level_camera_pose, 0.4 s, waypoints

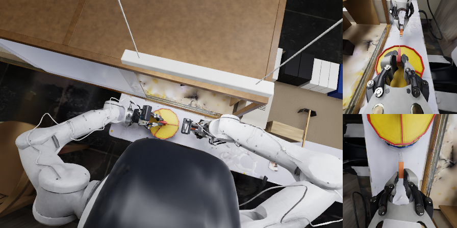R 114 955 91, -47 88 7, 21 3 98, 12. L -52 936 126, 95 26 -15, -15 0 -99, 8. Camera 1027, 0 98 18, 100 0 0
R528739273453588507521503598012 L487734282595526485485500401008

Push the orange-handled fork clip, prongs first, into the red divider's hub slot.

R511740277454588507515500599000 L487734282596526486485500401000
